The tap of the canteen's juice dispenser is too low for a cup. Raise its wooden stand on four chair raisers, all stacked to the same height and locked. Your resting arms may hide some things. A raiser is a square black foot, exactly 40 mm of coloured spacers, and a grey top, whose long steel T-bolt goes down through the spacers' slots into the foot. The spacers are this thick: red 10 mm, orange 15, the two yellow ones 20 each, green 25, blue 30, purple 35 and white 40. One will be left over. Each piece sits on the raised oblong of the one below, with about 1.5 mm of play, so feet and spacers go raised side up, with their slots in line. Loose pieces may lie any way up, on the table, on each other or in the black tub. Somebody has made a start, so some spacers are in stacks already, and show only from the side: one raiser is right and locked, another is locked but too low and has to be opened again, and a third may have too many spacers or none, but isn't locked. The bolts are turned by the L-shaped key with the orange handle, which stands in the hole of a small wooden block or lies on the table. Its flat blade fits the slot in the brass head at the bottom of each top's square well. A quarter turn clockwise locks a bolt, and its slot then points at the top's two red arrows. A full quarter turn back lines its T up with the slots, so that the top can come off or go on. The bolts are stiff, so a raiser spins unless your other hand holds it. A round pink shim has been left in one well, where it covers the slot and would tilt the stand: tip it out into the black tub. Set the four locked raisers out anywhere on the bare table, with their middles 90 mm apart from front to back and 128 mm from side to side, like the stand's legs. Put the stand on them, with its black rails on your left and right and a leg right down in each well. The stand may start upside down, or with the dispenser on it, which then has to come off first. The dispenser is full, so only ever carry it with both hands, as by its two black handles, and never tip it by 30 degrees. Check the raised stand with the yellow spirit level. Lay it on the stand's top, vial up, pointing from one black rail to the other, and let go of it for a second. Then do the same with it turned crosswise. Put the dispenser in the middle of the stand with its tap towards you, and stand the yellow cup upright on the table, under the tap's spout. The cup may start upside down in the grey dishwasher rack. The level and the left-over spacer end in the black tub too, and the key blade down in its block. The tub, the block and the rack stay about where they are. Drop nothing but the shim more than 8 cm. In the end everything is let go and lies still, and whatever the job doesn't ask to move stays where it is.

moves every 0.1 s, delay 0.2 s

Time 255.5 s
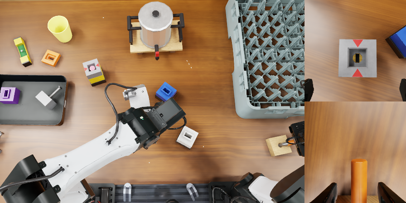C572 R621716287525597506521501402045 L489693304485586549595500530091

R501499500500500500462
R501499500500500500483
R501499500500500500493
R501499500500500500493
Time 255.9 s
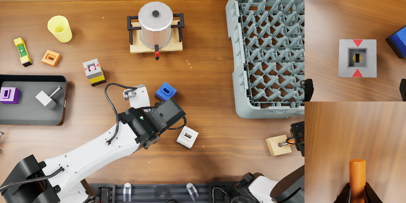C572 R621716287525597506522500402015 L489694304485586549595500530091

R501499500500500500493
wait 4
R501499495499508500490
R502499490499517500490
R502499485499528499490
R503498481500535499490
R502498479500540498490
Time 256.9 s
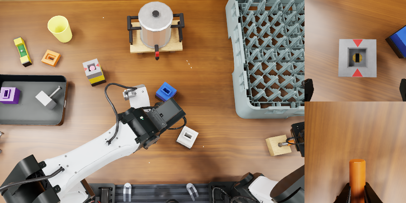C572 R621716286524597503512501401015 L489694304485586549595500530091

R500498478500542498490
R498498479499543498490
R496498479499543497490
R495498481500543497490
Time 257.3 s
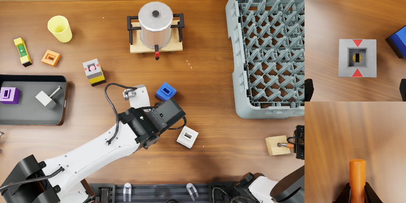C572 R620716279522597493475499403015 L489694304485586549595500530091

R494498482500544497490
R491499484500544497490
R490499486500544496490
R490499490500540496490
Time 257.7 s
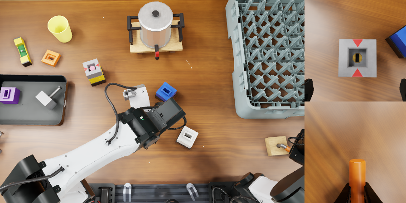C572 R617716273517597484439497421015 L489694304485586549595500530091

R490499492500537497490
R492499495500530497490
R494499497500525497490
R498499499500516498490
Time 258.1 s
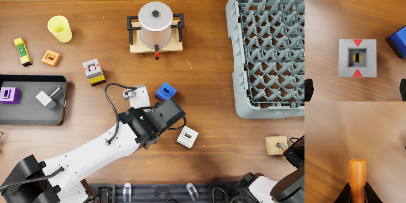C572 R613716270511597478415498448015 L489694304485586549595500530091

R500499500500510498490
R501499501500505498490
R501499501499504499490
hold
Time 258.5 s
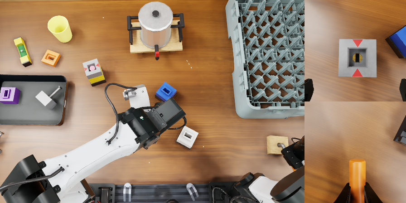C572 R612716269509597477409499458015 L489694304485586549595500530091

R502499501
R502499501
R502499501
hold
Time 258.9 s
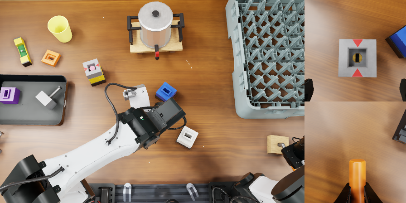C572 R612716270508597477408499461015 L489694304485586549595500530091

hold
hold
hold
R501499500500499499531
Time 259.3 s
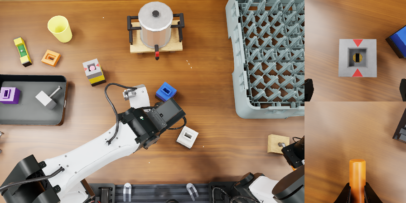C572 R612716270508597476408499462015 L489694304485586549595500530091

R501499500500499499531
R500500500500499499521
hold
hold
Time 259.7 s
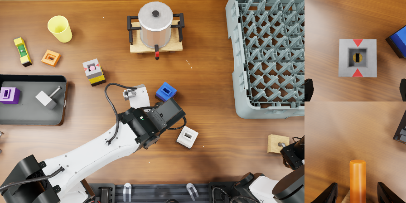C572 R612716270509597476408499461044 L489694304485586549595500530091

hold
R505481504503500497500
R509462509506499494500
R510450509506490493500
R507449506504480494500
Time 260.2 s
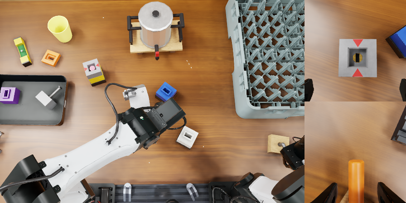C572 R613709270512597478408502461045 L489694304485586549595500530091

R501456501501471497500
R501461501499465498500
R502462501499462499511
R502462502499461499511
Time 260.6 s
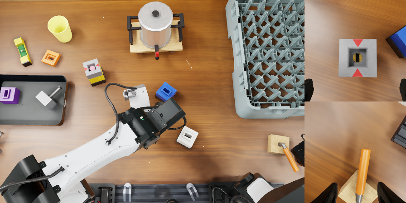C572 R613694271521597485421507439047 L489694304485586549595500530091

R502462502499460499506
R501462502499460499500
R500463502499460500500
R500463502499460501500
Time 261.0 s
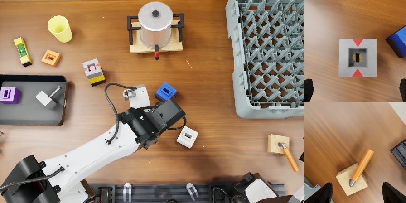C572 R614683271527596491446507416055 L489694304485586549595500530091

R500463503499459501500
R500463504500459501500
R500464505500458500500
R499465505500458500500
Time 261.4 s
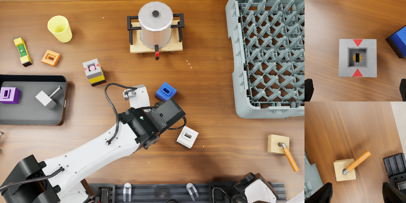C572 R614671270528596499481504402055 L489694304485586549595500530091

R496472504500457502500
R494479504499457504500
R492500504499457505500
R491516505500456506500
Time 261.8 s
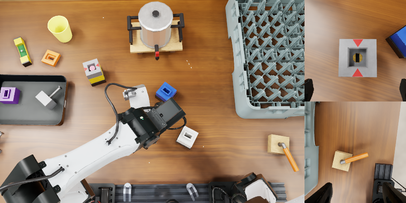C572 R613660269526596507519502402055 L489694304485586549595500530091

R490529505500456505500
R491536506501456505500
R492535507502457503500
R493534507503457503500
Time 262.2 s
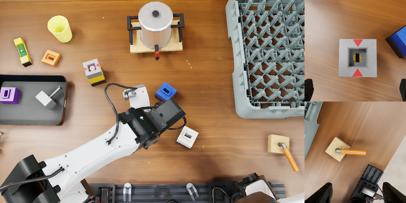C572 R612667269518597513556501417055 L489694304485586549595500530091

R493533507504457503500
R493532507505457503500
R493533508505457503500
R493534508505457503500
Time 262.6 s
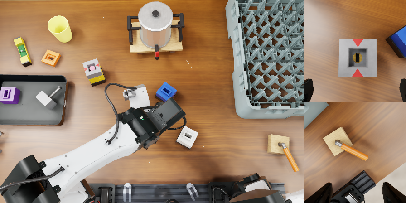C572 R612678270509598519586502449055 L489694304485586549595500530091

R493534507505457503500
R492534506505457503500
R493533506505458502500
R493532506505458502500
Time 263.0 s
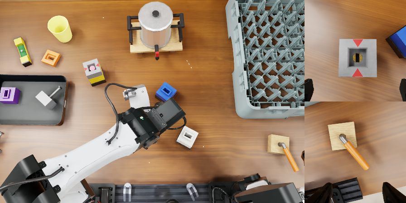C572 R612687271501598521599503483055 L489694304485586549595500530091

R493528506506462501500
R494524506506465501500
R495516506506472500500
R497511505505478499500
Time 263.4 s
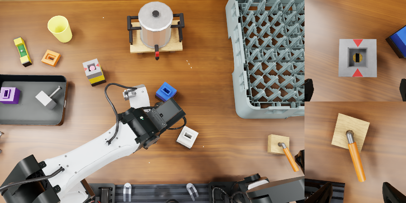C572 R612696271494598520598502522056 L489694304485586549595500530091

R496507505505486500500
R495507504504492502500
R493507503504496504500
R493506503504498504500
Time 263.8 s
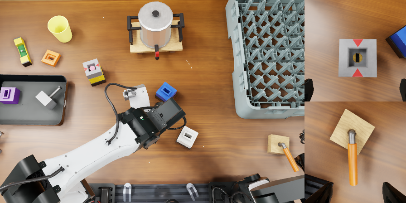C572 R613697272494598520592498538056 L489694304485586549595500530091

R493506503504499504500
R493506503504499504500
R495504503503499504500
R497502502502500502500
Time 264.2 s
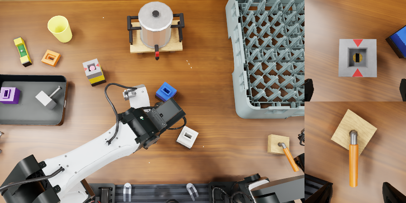C572 R612698272492597521591499540056 L489694304485586549595500530091

hold
hold
hold
hold
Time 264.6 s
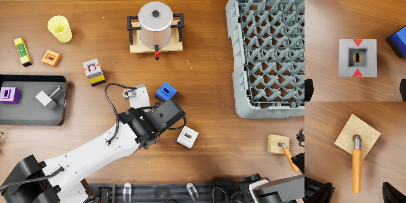C572 R611699273490597523591500541056 L489694304485586549595500530091

hold
R492516500499501503500
R483533501498501506500
R482540503498502506500
R487538507498502504500
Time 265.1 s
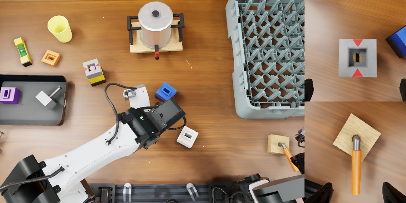C572 R609705273489597523592501540056 L489694304485586549595500530091

R496527510
R499519510499502501500
R503511509500502499500
R503506508500502499500
